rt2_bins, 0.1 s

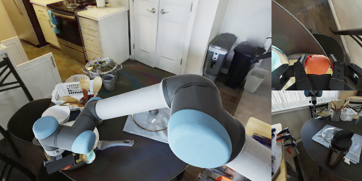R 669 487 101, 5 0 -100, 35 94 2, 50. Camera 203 549 825, 51 -57 -64, -75 -66 -1

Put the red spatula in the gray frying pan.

0 128 128 128 128 128 128 226
